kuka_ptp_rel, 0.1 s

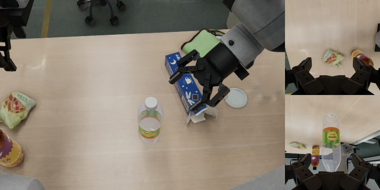R joints 21 -6 -28 -152 40 103 -14, 286 -130 181, -41 72 -56, -88 -48 2, 85. L joints -1 -41 0 -153 1 112 46, 332 249 306, 0 2 -100, -100 4 0, 85. Camera -58 -26 805, 48 -1 -88, -1 -100 0

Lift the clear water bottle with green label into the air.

R: PTP_REL {A1 0.05, A2 1.24, A3 0.01, A4 0.49, A5 0.60, A6 -0.89, A7 -1.24}
